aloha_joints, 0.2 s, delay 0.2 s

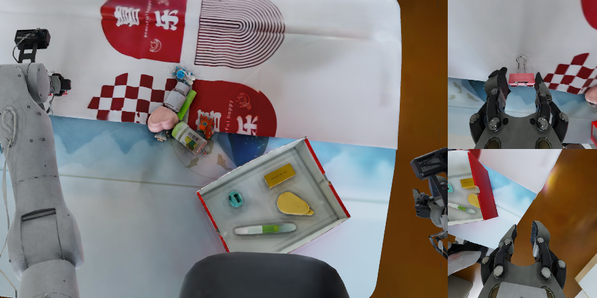R joints 8 10 -19 -125 -13 2 44, 350 -354 192, 45 22 -86, 43 -90 0, 30. L joints 43 -73 -101 -47 83 -13 -70, 545 453 59, 29 4 -96, 14 -99 0, 51. Camera 189 32 1287, 19 2 -98, 8 -100 0
[0.752, -1.281, -1.768, -0.817, 1.449, -0.221, -1.228, 0.43, 0.133, 0.183, -0.334, -2.186, -0.220, 0.040, 0.763, 0.25]

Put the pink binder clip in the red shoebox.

[0.760, -1.282, -1.782, -0.903, 1.435, -0.217, -1.299, 0.09, 0.133, 0.183, -0.334, -2.186, -0.220, 0.040, 0.763, 0.25]
